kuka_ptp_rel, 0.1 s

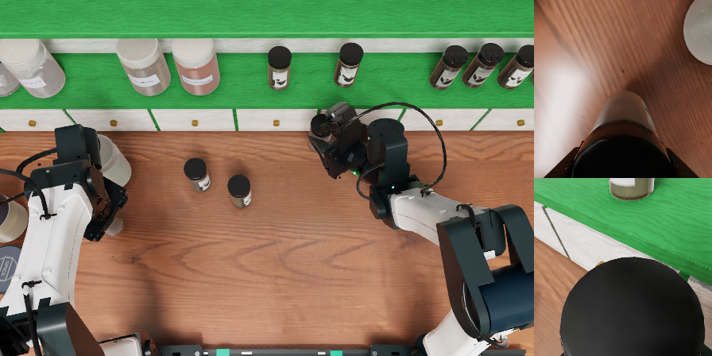R joints 16 104 44 33 -23 -8, 427 -72 111, 70 57 -44, 64 -77 1, 43. L joints 11 84 57 -54 -11 -49, 259 339 111, 10 22 -97, 88 -48 -2, 44. Camera 31 32 906, 36 0 -93, 0 -100 0

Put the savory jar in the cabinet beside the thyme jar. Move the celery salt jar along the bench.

R: PTP_REL {A1 -0.82, A2 -1.92, A3 -0.13, A4 -1.67, A5 1.60, A6 0.91}
R: GRIP(32.1)
L: PTP_REL {A1 -1.81, A2 -1.07, A3 -0.81, A4 -0.26, A5 0.20, A6 0.73}
L: GRIP(31.5)
